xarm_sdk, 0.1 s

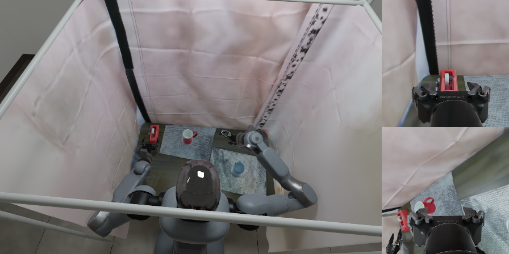R 500 -158 242, 45 40 -80, -33 -75 -57, 90. L 537 339 101, 94 3 -34, 4 -100 0, 89. Camera -187 18 1431, 53 3 -85, 8 -100 2
right.set_servo_cartesian([500.4, -158.0, 242.3, -144.6, -11.9, -32.1])
right.set_gripper_position(754)
left.set_servo_cartesian([537.3, 338.8, 100.8, -179.9, -70.1, 1.9])
left.set_gripper_position(746)

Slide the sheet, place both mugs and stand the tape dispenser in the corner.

finish()
